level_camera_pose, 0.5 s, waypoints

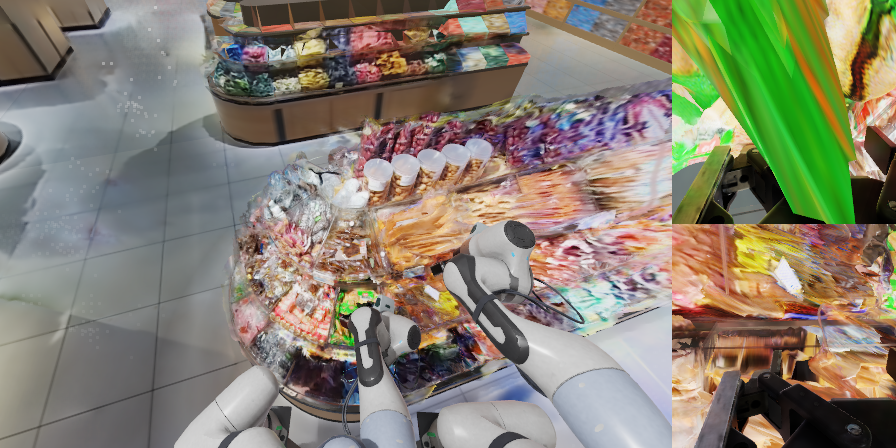R 357 811 504, -10 94 33, -95 0 -31, 87. L 54 1077 484, -50 68 54, -81 -14 -58, 80. Camera 1214, 0 76 65, 100 0 0
R589703376490594533405500469087 L513769371450568554419486442080

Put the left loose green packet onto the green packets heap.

R589703376490594533405500470088 L514770372450567555419487443080
